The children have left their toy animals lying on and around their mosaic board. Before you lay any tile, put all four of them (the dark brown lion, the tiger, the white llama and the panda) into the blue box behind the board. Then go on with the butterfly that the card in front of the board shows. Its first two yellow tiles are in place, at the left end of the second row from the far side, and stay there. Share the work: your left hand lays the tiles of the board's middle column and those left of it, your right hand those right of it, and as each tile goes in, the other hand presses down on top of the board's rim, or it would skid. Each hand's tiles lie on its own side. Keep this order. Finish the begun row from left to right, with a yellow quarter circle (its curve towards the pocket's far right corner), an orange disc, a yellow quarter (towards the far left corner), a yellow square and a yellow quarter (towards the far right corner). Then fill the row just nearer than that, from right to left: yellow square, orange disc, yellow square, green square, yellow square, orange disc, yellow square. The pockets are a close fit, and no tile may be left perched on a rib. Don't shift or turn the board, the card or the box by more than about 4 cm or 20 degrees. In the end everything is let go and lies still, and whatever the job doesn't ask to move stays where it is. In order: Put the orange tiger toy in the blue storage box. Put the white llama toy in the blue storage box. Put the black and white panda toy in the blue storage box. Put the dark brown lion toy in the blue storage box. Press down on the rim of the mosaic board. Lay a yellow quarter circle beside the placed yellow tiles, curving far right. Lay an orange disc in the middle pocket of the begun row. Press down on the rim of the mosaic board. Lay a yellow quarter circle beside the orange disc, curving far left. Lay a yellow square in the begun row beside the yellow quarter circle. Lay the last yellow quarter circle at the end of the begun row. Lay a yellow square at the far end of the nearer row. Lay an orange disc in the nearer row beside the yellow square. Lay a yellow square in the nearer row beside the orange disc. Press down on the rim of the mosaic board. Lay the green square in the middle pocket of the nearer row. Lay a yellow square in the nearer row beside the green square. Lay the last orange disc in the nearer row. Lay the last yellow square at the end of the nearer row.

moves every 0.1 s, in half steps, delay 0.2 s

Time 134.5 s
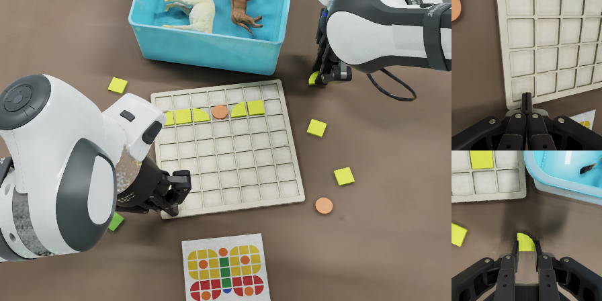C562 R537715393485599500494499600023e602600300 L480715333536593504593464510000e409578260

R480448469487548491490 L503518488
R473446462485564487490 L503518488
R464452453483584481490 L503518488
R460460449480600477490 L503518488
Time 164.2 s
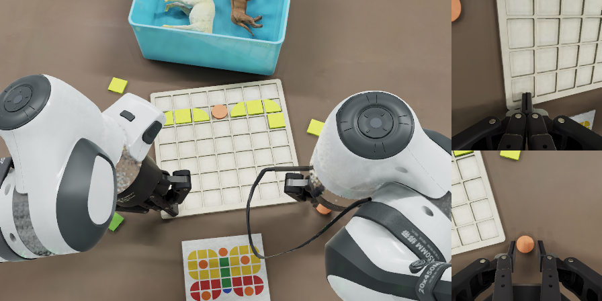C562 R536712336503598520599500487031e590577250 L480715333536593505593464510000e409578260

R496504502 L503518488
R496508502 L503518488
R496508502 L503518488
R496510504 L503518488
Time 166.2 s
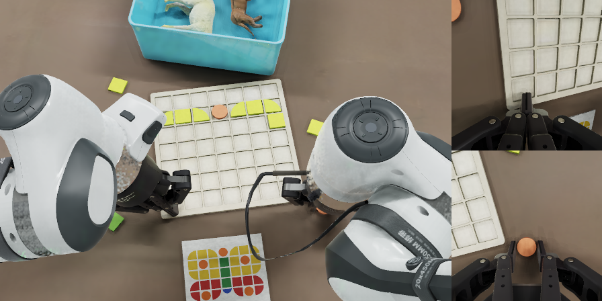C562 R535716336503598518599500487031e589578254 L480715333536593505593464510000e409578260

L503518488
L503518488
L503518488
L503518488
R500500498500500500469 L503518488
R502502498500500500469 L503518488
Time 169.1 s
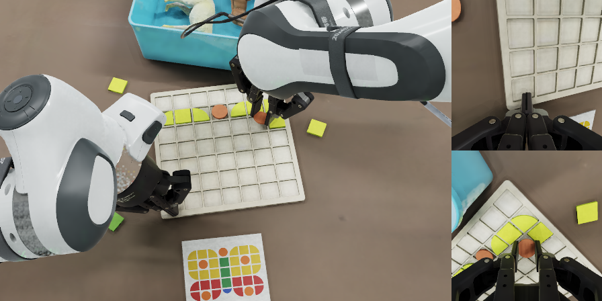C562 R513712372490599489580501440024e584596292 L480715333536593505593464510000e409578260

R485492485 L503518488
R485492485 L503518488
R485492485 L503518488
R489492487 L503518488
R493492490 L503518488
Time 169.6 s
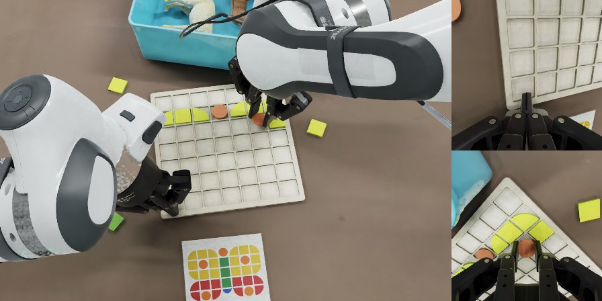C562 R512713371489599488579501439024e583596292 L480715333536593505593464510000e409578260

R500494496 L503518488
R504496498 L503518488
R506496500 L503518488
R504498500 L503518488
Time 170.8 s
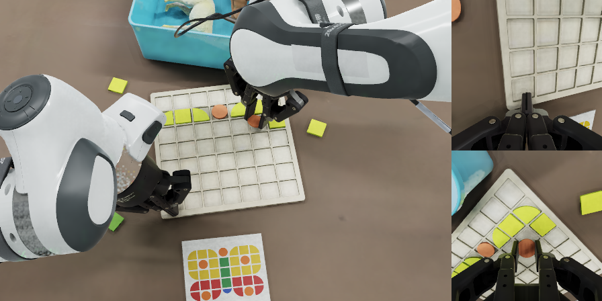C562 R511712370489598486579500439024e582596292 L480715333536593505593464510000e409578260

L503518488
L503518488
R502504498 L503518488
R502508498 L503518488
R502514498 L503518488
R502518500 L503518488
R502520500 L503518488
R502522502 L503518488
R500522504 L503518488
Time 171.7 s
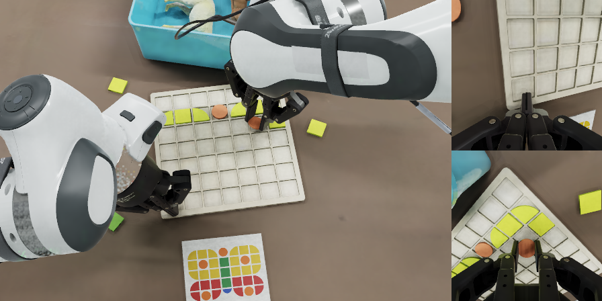C562 R511712369490598486579499439024e582596292 L480715333536593505593464510000e409578260

R498520506 L503518488
R497518508 L503518488
R495516510 L503518488
R495516510 L503518488
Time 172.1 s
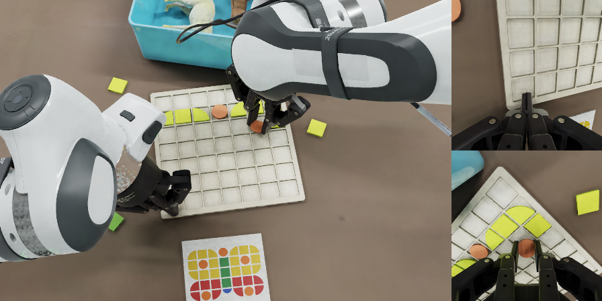C562 R512713368490598485579499439024e582596292 L480715333536593505593464510000e409578260

R495516510 L503518488
R495514508 L503518488
R496510506 L503518488
R496510504 L503518488
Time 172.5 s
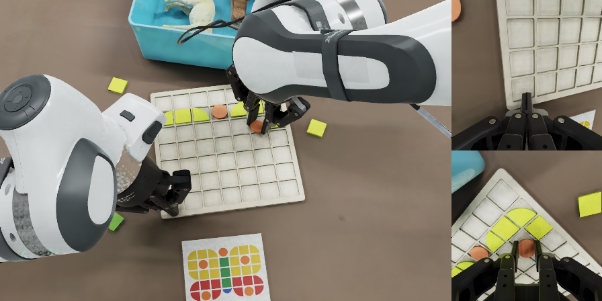C562 R512714369489598486579500439024e582596292 L480715333536593505593464510000e409578260

R496510504 L503518488
R496510504 L503518488
R496508504 L503518488
R496508504 L503518488
R496508504 L503518488
R496508504 L503518488
R496508504 L503518488
R496508504 L503518488
R496508504 L503518488
R503508508 L503518488
R511508511 L503518488
R517508513 L503518488
R523508516 L503518488
R523508514 L503518488
R521508512 L503518488
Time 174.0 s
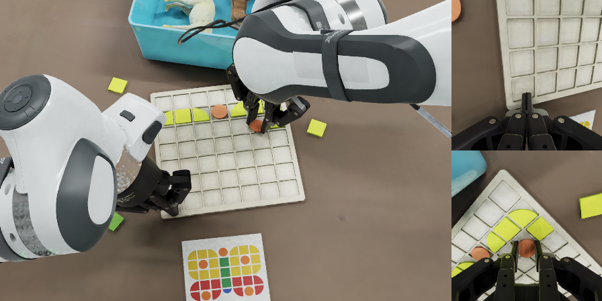C562 R512714370489599487580501439024e582596292 L480715333536593505593464510000e409578260

R517506515 L503518488
R513504517 L503518488
R510502521 L503518488
R508500525 L503518488
R508502525 L503518488
R508502523 L503518488
R505504512 L503518488
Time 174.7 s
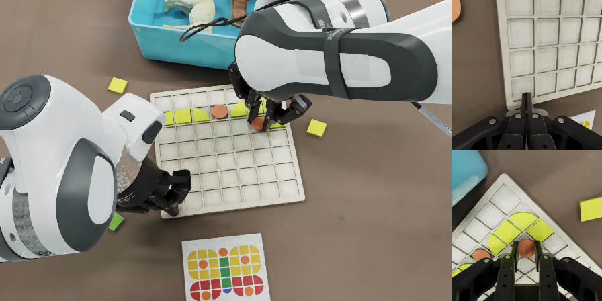C562 R512714371489598487579501439024e583596293 L480715333536593505593464510000e409578260

R504506500 L503518488
R504506500 L503518488
R504506500 L503518488
R504506500 L503518488
R504506500 L503518488
R504506500 L503518488
R504506500 L503518488
R504506500 L503518488
R504506500 L503518488
R504504500 L503518488
R504506500 L503518488
R504506500 L503518488
R504506500 L503518488
R504506500 L503518488
R502504500498500496514 L503518488
R502504500498500496507 L503518488
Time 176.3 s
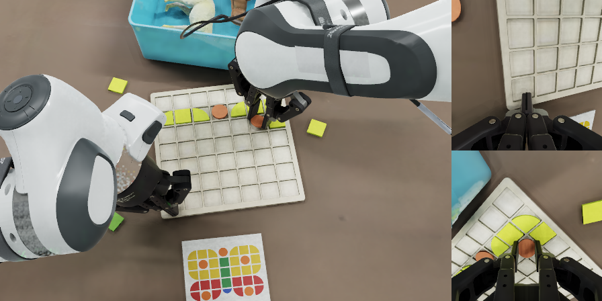C562 R512714372488598487579501439024e583597293 L480714333536593505593464510000e409578260

R502502500498500496507 L503518488
L503518488
R502496498 L503518488
R500492498 L503518488
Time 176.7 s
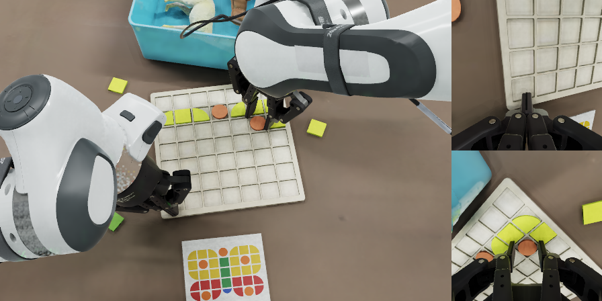C562 R512714372488598487579501439031e582597293 L480714333536593505593464510000e409578260

R500482498 L503518488
R500472498 L503518488
R502460498502494498500 L503518488
R504448498502488500500 L503518488
R512438497506470502500 L503518488
R522432494510458505500 L503518488
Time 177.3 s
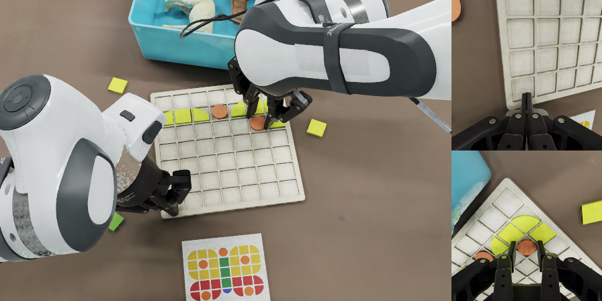C562 R512714372489598486580501440031e583597293 L480715333536593505593464510000e409578260

R535432489517436507500 L503518488
R549436484521422508500 L503518488
R562448477525404510500 L503518488
R570462475531394510500 L503518488
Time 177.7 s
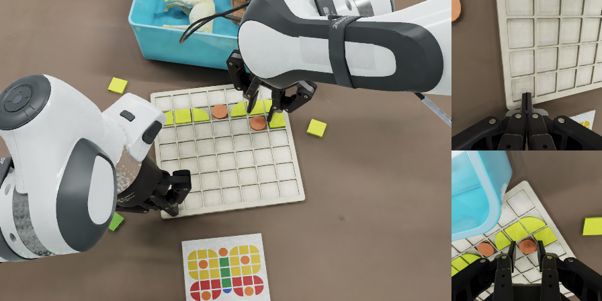C562 R514710373487598488593508465031e584595292 L480715333536593505593464510000e409578260

R572470472535388507523 L503518488
R574476470537386507523 L503518488
R574476468538384503522 L503518488
R574476468538382501510 L503518488
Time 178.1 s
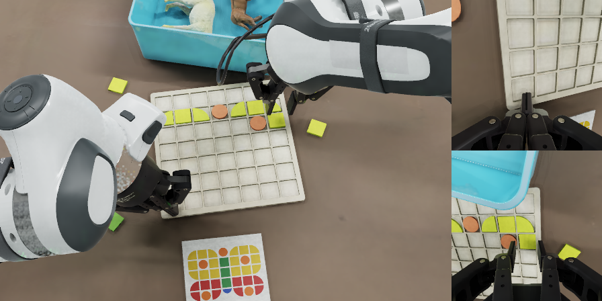C562 R521710373484598493596517522044e589591288 L480715333536593505593464510000e409578260

R572478470538390499500 L503518488
R568482471536400497500 L503518488
R558490471530418496500 L503518488
R550496472526432494500 L503518488
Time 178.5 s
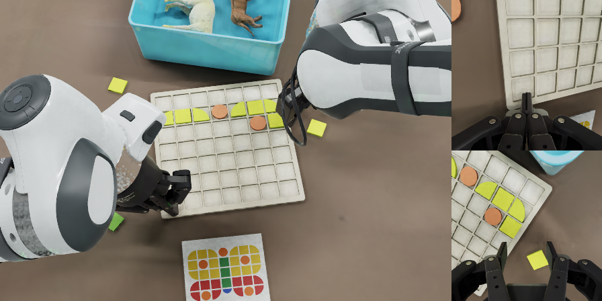C562 R530711372482598500566512574054e593588284 L480715333536593505593464510000e409578260

R536502475520452494500 L503518488
R528504478516468495500 L503518488
R523502482512482495500 L503518488
R517502485510490495500 L503518488
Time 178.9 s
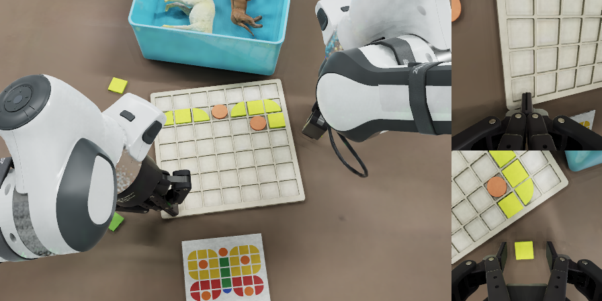C562 R534714370481598504543505590054e595587282 L480715333536593505593464510000e409578260

R515496489508494495500 L503518488
R513494491506498496500 L503518488
R513494491504498496500 L503518488
R513494491504498496500 L503518488
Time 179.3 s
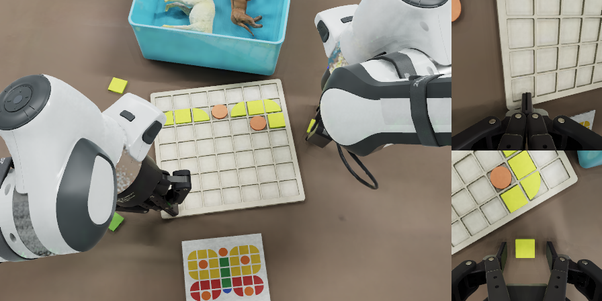C562 R535717370481598505538502592054e595587282 L480715333536593505593464510000e409578260

R513494491 L503518488
R511494491 L503518488
R511494491 L503518488
R511494491 L503518488
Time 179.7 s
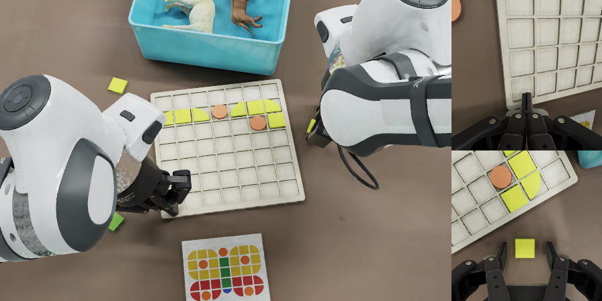C562 R535717370481598505538502593054e595587282 L480715333536593505593464510000e409578260

R511494491 L503518488
R511494489 L503518488
R511492489 L503518488
R509492491 L503518488
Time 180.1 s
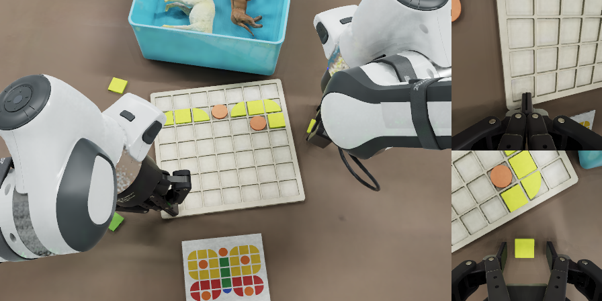C562 R535717370482598506537501593054e595587282 L480715333536593505593464510000e409578260

R508492493 L503518488
R502492498 L503518488
R498492500 L503518488
R496492504 L503518488
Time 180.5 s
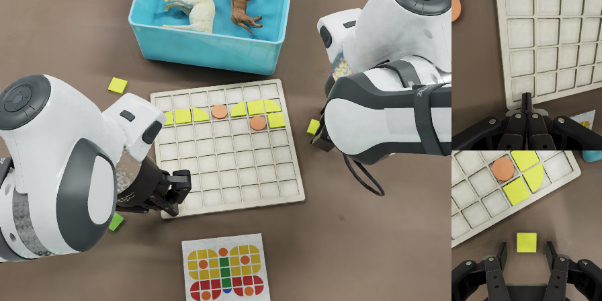C562 R537717368483598507537500593054e595586280 L480715333536593505593464510000e409578260

R496494504 L503518488
R496494504 L503518488
R496496504 L503518488
R496498502 L503518488
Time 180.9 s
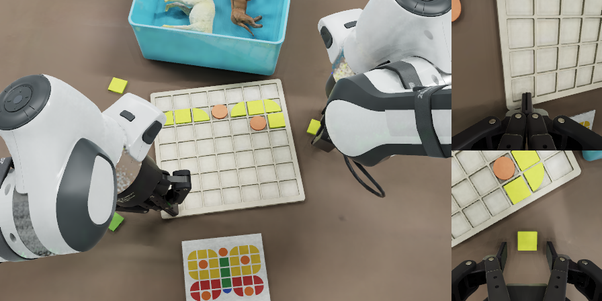C562 R537716368483598507537500593054e595586280 L480715333536593505593464510000e409578260

R496498502 L503518488
R496500502 L503518488
L503518488
L503518488
L503518488
L503518488
L503518488
L503518488
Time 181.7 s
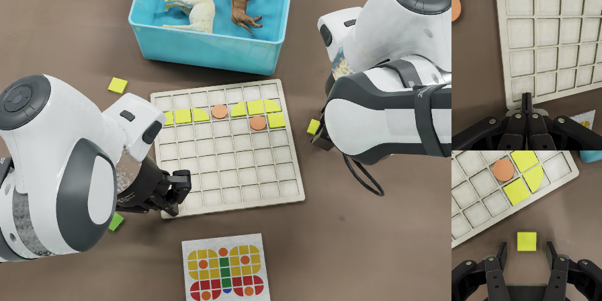C562 R537716368483598507538500593054e595585280 L480715333536593505593464510000e409578260

L503518488
R498504500500500500460 L503518488
R498504500500500500460 L503518488
R498504500500500500460 L503518488
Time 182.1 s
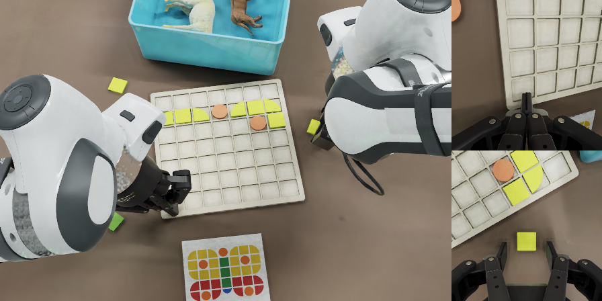C562 R537715368483598507538500593053e595585280 L480715333536593505593464510000e409578260

R498504500500500500462 L503518488
R500502502500500500476 L503518488
R500502502500500500477 L503518488
R500498502500500500477 L503518488
